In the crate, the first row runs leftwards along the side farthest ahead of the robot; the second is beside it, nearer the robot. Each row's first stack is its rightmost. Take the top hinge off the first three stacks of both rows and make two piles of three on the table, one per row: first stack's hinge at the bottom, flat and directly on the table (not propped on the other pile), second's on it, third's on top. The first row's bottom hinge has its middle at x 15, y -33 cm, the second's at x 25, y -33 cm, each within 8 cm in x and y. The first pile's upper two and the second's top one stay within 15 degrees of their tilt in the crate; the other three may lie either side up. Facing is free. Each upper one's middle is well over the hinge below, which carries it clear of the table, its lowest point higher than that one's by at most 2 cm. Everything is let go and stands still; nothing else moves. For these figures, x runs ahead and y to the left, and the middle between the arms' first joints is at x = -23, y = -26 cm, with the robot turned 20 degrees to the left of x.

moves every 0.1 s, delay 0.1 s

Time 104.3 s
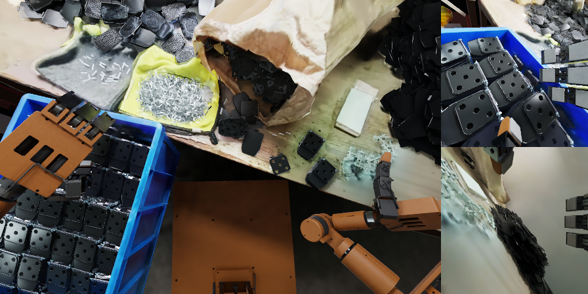C580 R623632266500538593400499500114e621628176 L410631273456590502480488597067e334542186

L499466501508499492500
L499470501507499493500
L499483500504499496500
L499495501
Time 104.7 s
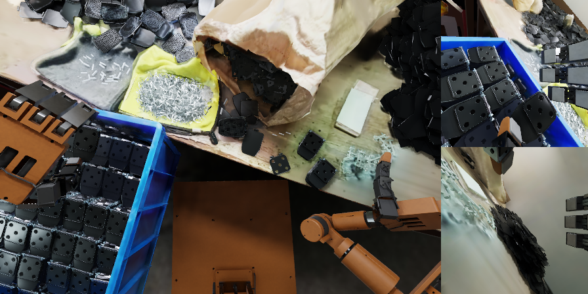C580 R623632266500538593400499500114e621628176 L409619274465593510477481595067e334539181

hold
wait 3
L515500499499503500500
L529501499499506500500
L544501499499508500500
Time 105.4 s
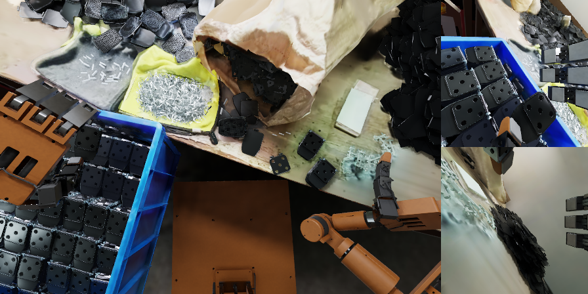C580 R623632266500538593400499500114e621628176 L413620274464593511480481596067e334540183

L552501499498510500500
L562501497497512499500
L566501498498512500500
L569501496497513500500
